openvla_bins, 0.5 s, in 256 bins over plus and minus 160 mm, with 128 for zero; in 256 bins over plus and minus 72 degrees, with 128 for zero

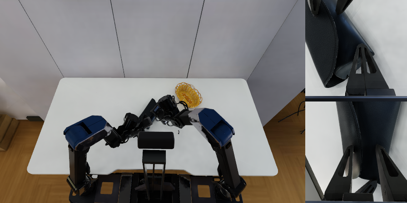R 7 64 1012, -51 -2 86, 61 69 38, 32. L -29 128 992, 57 -10 81, 45 87 -20, 0. Camera 916, 0 -56 -83

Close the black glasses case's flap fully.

134 137 136 128 128 128 83 128 128 128 128 128 128 0
